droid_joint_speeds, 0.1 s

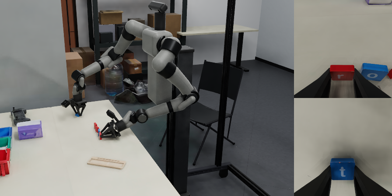R joints -21 42 -33 -89 27 73 -16, 453 -292 14, 1 0 -100, 43 -90 1, 31. L joints 49 15 -18 -122 -12 4 10, 389 69 23, 93 -8 -37, -9 -100 -1, 31. Torso joints 706. Base. Camera 731 1684 830, -33 -88 -34, -94 35 0

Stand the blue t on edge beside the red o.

[-0.34, 0.25, -0.79, -0.02, -0.41, -0.52, -0.66, 1.00, 0.00, 0.00, 0.00, 0.00, 0.00, -0.01, 0.00, 0.49, 0.000, 0.000, 0.000, 0.00]
